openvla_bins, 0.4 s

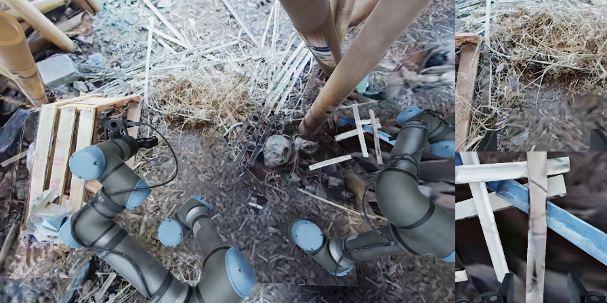R 870 -68 990, -5 15 99, 100 -6 6, 55. L -328 -51 748, 2 -28 96, 100 -1 -2, 87. Camera 1141, -4 -25 -97

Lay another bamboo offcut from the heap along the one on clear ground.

124 134 191 126 129 132 161 128 128 128 128 128 128 254
